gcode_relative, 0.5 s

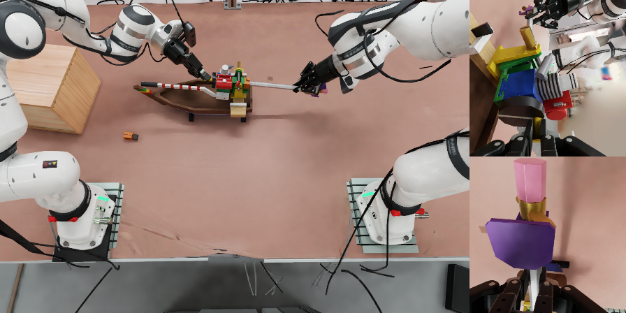R 404 -233 138, 4 62 -78, -100 3 -3, 17. L 410 96 196, -63 -74 -24, -26 -9 96, 13. Camera -225 8 1027, 37 -1 -93, -2 -100 0

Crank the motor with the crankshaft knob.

T1 G91 G1 X0.0 Y0.0 Z0.0 A0.0 B0.0 C0.0 S0.3
T2 G91 G1 X-2.8 Y0.0 Z-1.6 A-0.2 B-12.2 C-1.4 S0.0
